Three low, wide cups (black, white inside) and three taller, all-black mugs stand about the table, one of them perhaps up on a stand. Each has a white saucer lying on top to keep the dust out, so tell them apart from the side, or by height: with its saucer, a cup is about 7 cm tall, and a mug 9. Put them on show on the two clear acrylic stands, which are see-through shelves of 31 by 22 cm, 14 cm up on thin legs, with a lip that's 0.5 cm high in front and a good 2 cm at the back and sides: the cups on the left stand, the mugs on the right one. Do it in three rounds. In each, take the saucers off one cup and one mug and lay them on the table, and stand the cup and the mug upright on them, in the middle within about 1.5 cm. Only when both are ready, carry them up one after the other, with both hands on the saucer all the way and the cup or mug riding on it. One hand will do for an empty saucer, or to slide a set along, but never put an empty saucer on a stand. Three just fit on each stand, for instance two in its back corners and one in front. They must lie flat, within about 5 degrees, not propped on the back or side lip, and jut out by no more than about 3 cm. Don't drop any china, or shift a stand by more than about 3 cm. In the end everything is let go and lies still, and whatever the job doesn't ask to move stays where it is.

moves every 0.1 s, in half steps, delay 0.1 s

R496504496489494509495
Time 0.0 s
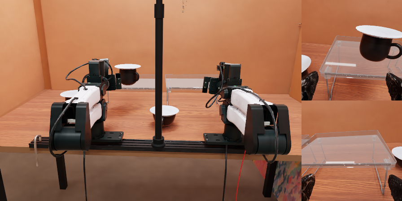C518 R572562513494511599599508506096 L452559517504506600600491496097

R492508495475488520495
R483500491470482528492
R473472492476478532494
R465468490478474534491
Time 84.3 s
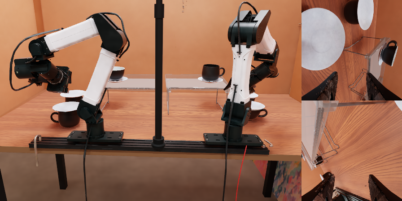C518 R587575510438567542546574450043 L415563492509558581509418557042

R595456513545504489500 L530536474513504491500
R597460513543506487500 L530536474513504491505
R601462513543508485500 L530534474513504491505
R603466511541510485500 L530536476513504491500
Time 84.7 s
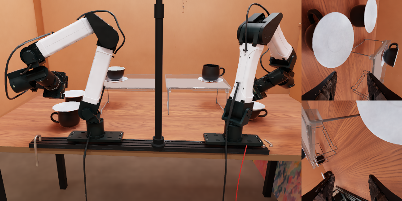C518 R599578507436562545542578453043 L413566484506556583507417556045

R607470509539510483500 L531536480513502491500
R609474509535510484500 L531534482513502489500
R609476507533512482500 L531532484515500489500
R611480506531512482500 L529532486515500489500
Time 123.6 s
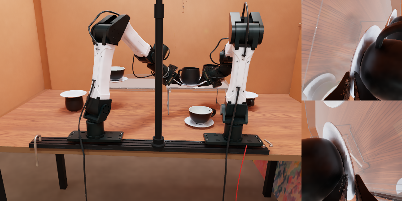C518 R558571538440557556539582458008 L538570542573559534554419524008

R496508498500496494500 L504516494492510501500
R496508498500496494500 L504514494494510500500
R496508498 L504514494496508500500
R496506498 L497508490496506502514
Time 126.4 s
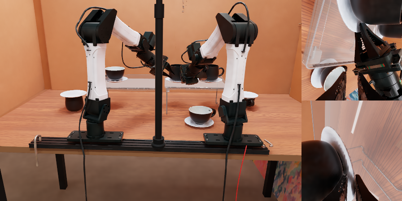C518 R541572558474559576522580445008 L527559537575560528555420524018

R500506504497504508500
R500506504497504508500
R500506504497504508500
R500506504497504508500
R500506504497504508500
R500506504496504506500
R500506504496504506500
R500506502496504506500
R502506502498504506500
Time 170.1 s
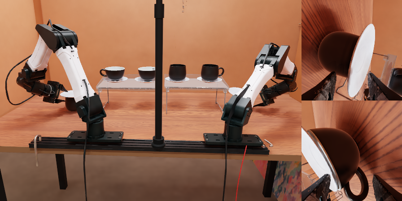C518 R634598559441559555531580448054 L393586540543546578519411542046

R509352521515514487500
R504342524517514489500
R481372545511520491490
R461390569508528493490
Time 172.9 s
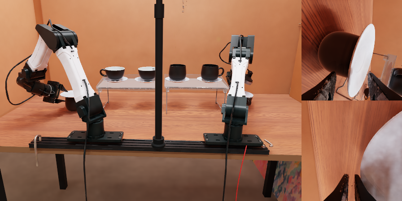C518 R617593591501587549506549413006 L393586540543546578519411542047

R469480520511494513500
R469478520511494513500
R469476520511494513500
R469476520511494511500
R469476520511494511500
R471478520511494511500
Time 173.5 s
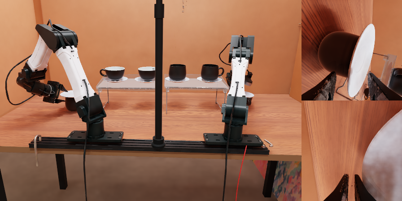C518 R617594591501587549506548413006 L393586540543546578519411542047

R475480516509496511500
R483480511509496507500
R493482509506498504500
R496486504
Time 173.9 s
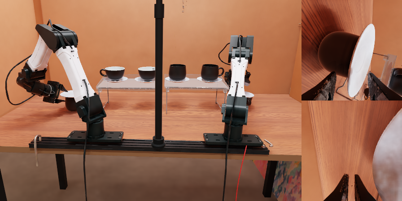C518 R613593593496586551505551414006 L393586540543546578519411542047

R498488502
R500488502
R502488502
R502488502
R502488502
R502488502
R502490502
R502490502
R502490502
R502490502
R502490502
R500458504504498500500
R500424506508496499500
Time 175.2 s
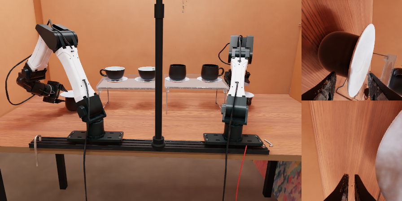C518 R613592593495586551505551414006 L393586540543546578519411542047

R505398510514494499500
R507386510518492499500
R525410486520482501500
R542438463522474502500
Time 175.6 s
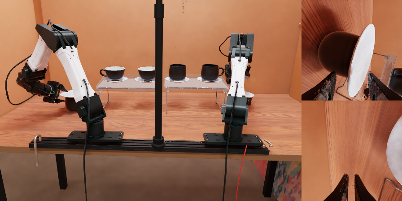C518 R612580594493584555507555417006 L393586540543546578519411542047

R558468440522468504506
R565492425519466507506
R555504424517464507508
R543500429519460507506
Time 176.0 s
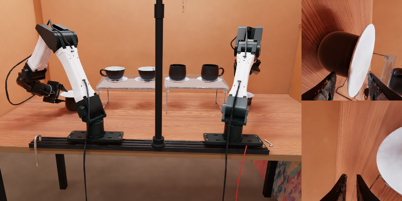C518 R622573586485576563514564425012 L393586540543546578519411542047

R537494433522458506511
R537492433524460506509
R539500429522462506517
R539508429523464508513
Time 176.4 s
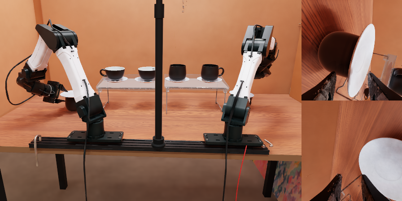C518 R631572576472570566522571434028 L393586540543546578519411542047

R541514433525466508519
R544522437525468508514
R548532441525468510519
R552540446525468510513
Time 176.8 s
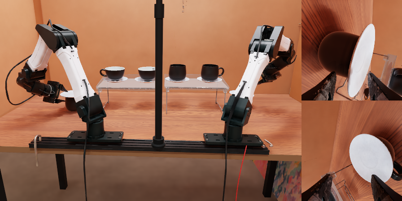C518 R637571564460563567527578443054 L393586540543546578519411542047

R549554457525472508515
R542560469526476502509
R523570486520484501508
R510574497516490501500
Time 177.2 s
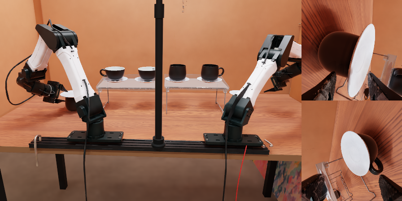C518 R644576556450556566529583452072 L393586540543546578519411542047

R502572498508494505500
R493578492501496512500
R493578492499498512500
R493578492499498514500
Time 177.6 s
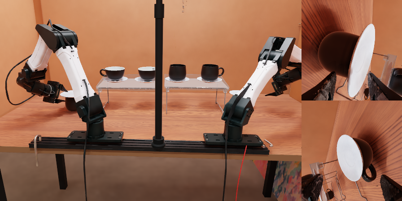C518 R646580557450554568535584458075 L393586540543546578519411542047

R493574490497500514500
R493570490497500514500
R491566491497500514500
R491566491497500514500
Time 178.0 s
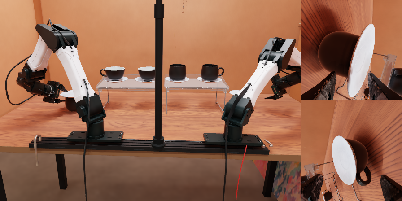C518 R646584557450554568535584459075 L393586540543546578519411542047

R491570491495500516500
R491568491495500516500
R491562491495500516500
R491554491497500514500
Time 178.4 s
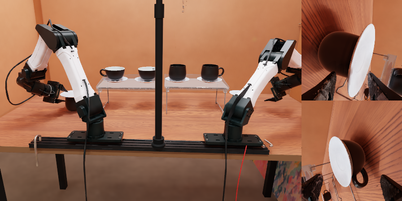C518 R646587557450554568535584459075 L393586540543546578519411542047

R491550489497500514500
R489550489497500514500
R489548489497500514500
R493542490497500512500
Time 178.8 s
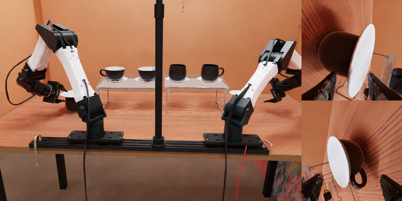C518 R645589557449553567533585458075 L393586540543546578519411542047

R496526494498500506500
R500506498
R502496500
R504494500
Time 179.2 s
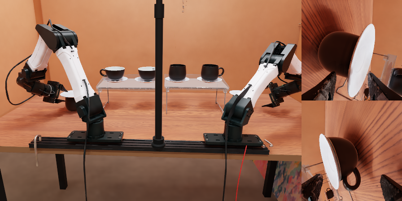C518 R644594556446552566529585457075 L393586540543546578519411542047

R504496500
R504496500
R504496500
R504496500
R504496500
R502496500
R502496500
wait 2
R492496505500498500500
R483496511500496500500
R471496518500492500500
R465496520500490500500
R456496525500488500500
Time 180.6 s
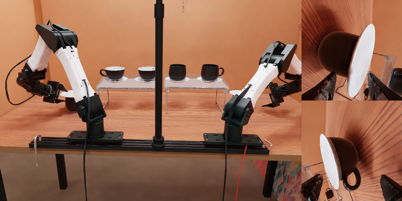C518 R643594557446552566530586458075 L393586540543546578519411542047

R454496527500488502500
R463496521500492502500
R469496516500492502500
R471496514498494502500
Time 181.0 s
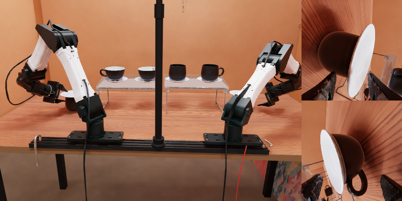C518 R639594560443552564532585459075 L393586540543546578519411542047

R469496516498492502500
R471496514498494502500
R473496516500494500500
R473496514500494502500
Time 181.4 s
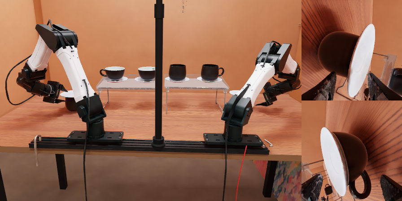C518 R637594561442552563532585459075 L393586540543546578519411542047

R473496512498494502500
R477496512
R481496509
R485496509
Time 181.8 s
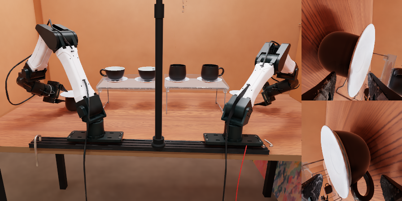C518 R635594561441552562533585460075 L393586540543546578519411542047

R487496509
R487496509
R489496509
R494496506
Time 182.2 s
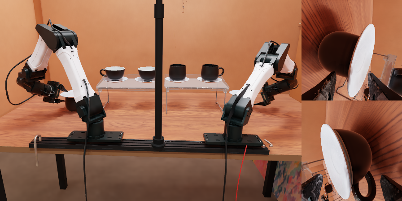C518 R634594562440552561533585460075 L393586540543546578519411542047

R498496504
hold
hold
hold
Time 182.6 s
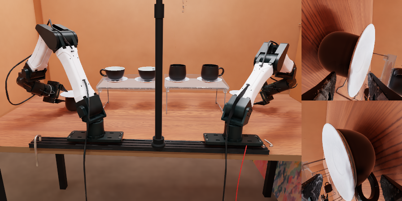C518 R633593563440552561534585460075 L393586540543546578519411542047

hold
hold
R500500500500500500460 L500500500500500500460
R500500500500500500460 L500500500500500500460
R500500500500500500460 L500500500500500500477
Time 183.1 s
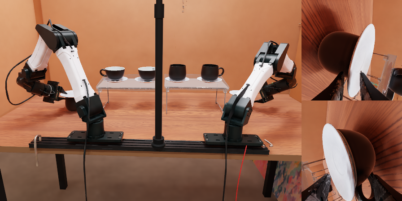C518 R633593563440552561534585460045 L393586540543546578519411542015

R500500500500500500464 L500500500500500500495
R500500500500500500477 L498504498
R500508496498500500495 L498504498
R502514494494500496500 L498504498
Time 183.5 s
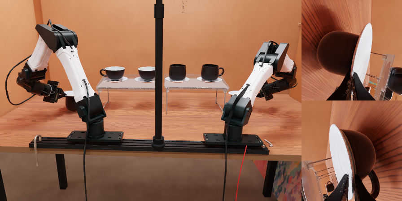C518 R633591563439549562532587463006 L394585540544544578518410541005

R502514494494500496500 L498504498
R504514494494500496496 L498504498
R502480494 L498476496
R504448494 L496450496
R506418498 L493428490
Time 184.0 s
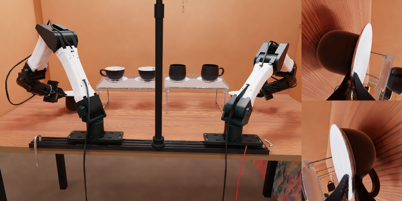C518 R632591563439550561531586460005 L394585540545545577516411542005

R510394503505500492496 L491410485503500512497
R510378495516502493496 L493408478509504517497
R505366488522502496496 L490406477515506519497
R503356480526502500496 L488412475517506519497
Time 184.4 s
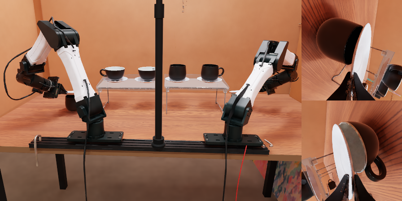C518 R632585560439556555532582452005 L396580536547551572514415551005

R500346472534502498496 L494418466517508519497
R500344464538504495496 L499418460517510521497
R496368474536504498496 L496426474519508521497
R482382467532502502496 L496430472520510523497
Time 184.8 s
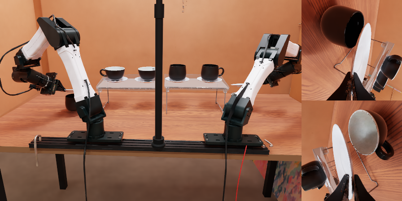C518 R632572554440556557533582454005 L397575528548554569516417554005

R469398460528502506496 L505432462517510521497
R460402447527502508496 L511438449515510521497
R458396443530504506496 L512442447516512523497
R452396443532504504496 L522454446515512519497
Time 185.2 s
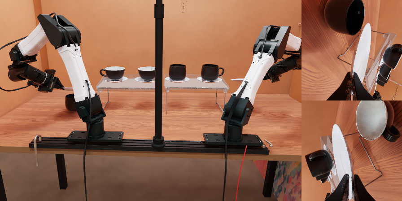C518 R628565546440554558532584455005 L399571520550557566521419554004

R448402443532502502496 L530466448513514517497
R444414446530502502496 L540478447513514515497
R444424446530502504496 L547484449511514513497
R442432444528502504496 L551490450511512511497
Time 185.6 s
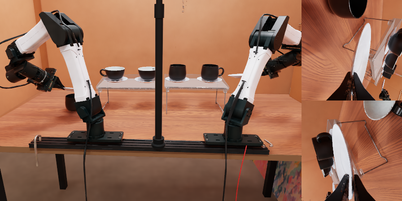C518 R620558535440552560532585458005 L404569511552559561528420553004

R440438446528502504496 L553492454511512511497
R438444448528502502496 L557496460509512509497
R436446448528504502496 L560498464509512507497
R436452450526504504496 L564498470508510505497
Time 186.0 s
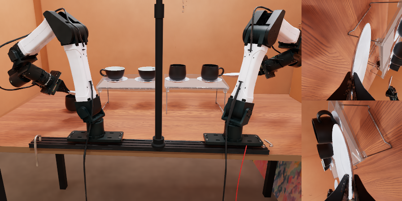C518 R610555525439551561532586460005 L412571502555562557535422552004

R436458450526504504496 L566500473508510505497
R437466454526502502496 L569502479510510503497
R437470454524502502496 L569504485510510503497
R435476456524502502496 L572506491510510503497
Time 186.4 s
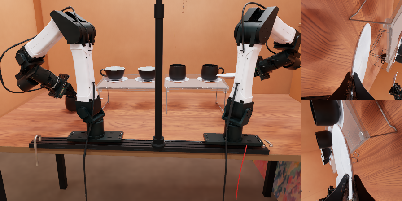C518 R599554514438550561532587462005 L423573497558563552538423550004

R437482458522502500496 L570506497510510503497
R437492462520502501496 L572506501512510501497
R437498464518500501496 L573508505512510499497
R438510466516500501496 L573508509512508499497
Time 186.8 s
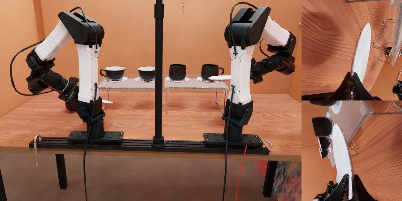C518 R588556506437549560534587464005 L434576494561563547543423547004

R440518470514500499496 L573506513512506497497
R442528478514498499496 L573506517512504493497
R445534484512498497496 L575506519511502489497
R445542490508496501496 L576506521511500487497
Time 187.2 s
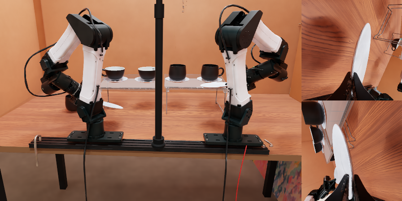C518 R579563499436551558537586465005 L445581494563565542551424541004

R447544494506498504496 L576506521511500485497
R450550497503500508497 L576508523509500483497
R452552499501500510496 L576510521509498481497
R452552501499500512497 L575512519506498478497
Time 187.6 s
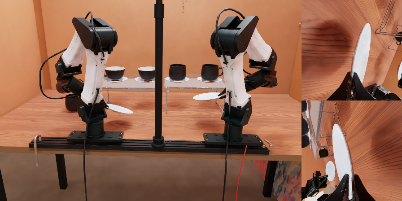C518 R572575496437556554545583467005 L455586497565565539556424535004

R454552503499500512496 L575514515504498476497
R454554503497502514497 L573518513502500474497
R454554501497502514496 L571522509500500474497
R454556499495502516497 L562528502498500474497
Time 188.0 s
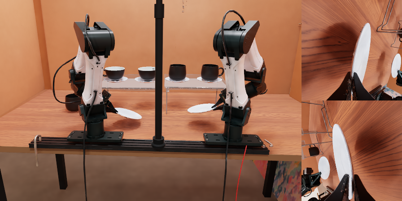C518 R566588497437559550550580467005 L464593500567564539558423528004

R454558497493502519497 L554534494494498474497
R462558495493502521497 L539540489492498474497
R471558492493504521497 L529540486492498476497
R478546494497504520508 L525532486495500480508
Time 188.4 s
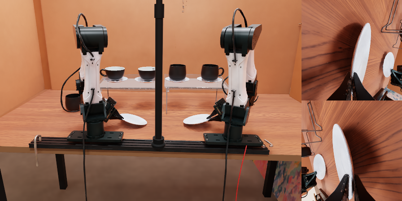C518 R563601497437560549550580466005 L469600502570560540554420526004

R479538491497502516500 L517538479491500489500
R483528483493502511500 L512530475490500495500
R487518479490500505500 L508522475490500499500
R491514481492500503500 L506518476492500501500
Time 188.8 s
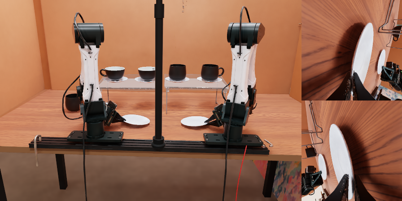C518 R561605499433554551544584468006 L472603503574553540547415525005

R491514481492500501500 L504518476492500503500
R491512481492500501514 L504518476492500503514
R493512482494500498500 L504516478492498503500
R491502491498500502496 L505506488496500500496
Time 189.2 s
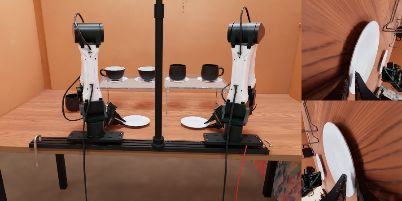C518 R561607497434557549545582465015 L472605501573556539548417528014

R494498494500500504490 L504498498500500498490
R496496500 L502496502
R498496502 L502494502
R498496502 L502496502
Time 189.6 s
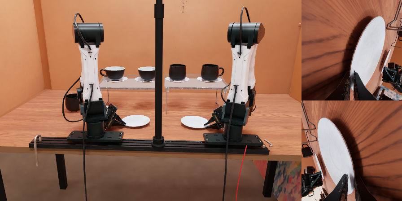C518 R560607496434557548544582464008 L472606500573557538549418529007

R498496502 L502496502
R502494500 L498494500
R508492495 L492492497502500498505
R519476489502498500511 L479476491502500500512
R535462490508498495511 L465460492508502501510
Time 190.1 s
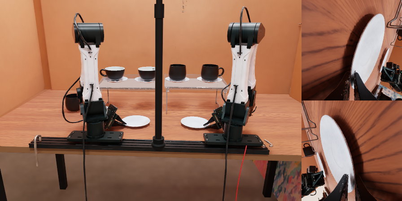C518 R559607493432556546541582460009 L472606497574557535546418534011

R545428509521496487506 L459424515521504509500
R548402523529492480500 L460400529531508512500
R540424527529492480500 L466424534533508514500
R534460528527494480500 L474458532529506512500
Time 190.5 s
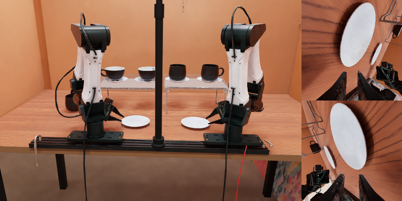C518 R561597490430556545538582457017 L469596494575556534544418537018

R523482520517496487500 L485480521519504507500
R519486517513498491500 L487484517512502505500
R519486517512500493500 L487484519512500505500
R519484517512500493500 L487484519510500503500
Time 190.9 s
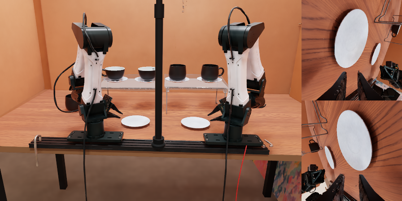C518 R563595491431556546542582462017 L468594495575556535547418531018

R513486515510500495500 L489486517508500503500
R509492509506500496500 L495492510
R504494506 L498496504
R502496504
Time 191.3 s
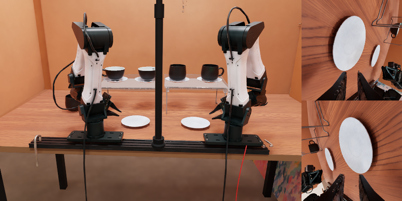C518 R565593492433557548545582465017 L467592497574557537549418528018

hold
hold
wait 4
R521494519500500494500 L483492509500502504500
R543490535499500488500 L465486518501502510500
